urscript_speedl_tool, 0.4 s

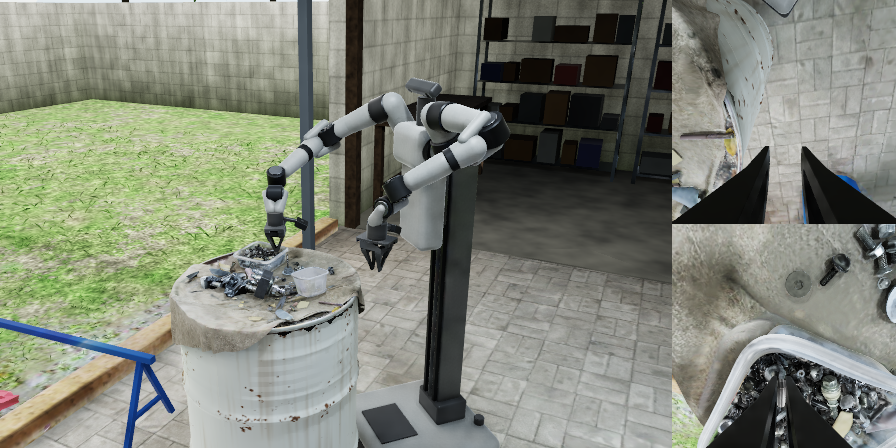R -203 771 1873, 0 100 2, -2 2 -100, 6. L 115 692 1541, 0 100 -1, 83 -1 -56, 21. Camera 823, 0 34 94, 100 0 0

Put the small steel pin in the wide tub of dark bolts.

speedl(in_tool([-0.001, 0.000, 0.002, -0.01, 0.00, 0.01]), a=5) # right
rq_move(255) # right
speedl(in_tool([0.000, 0.000, 0.000, 0.00, 0.00, 0.00]), a=5) # left
rq_move(196) # left
